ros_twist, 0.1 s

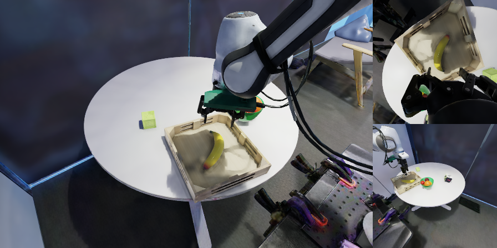R 519 106 130, 1 2 -100, 72 69 2, 88. Camera 208 491 601, 56 -44 -70, -61 -79 1

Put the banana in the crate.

twist: {linear: {x: 0.001, y: 0.002, z: -0.005}, angular: {x: 0.00, y: 0.00, z: 0.00}}
gripper: {position: 0.088}
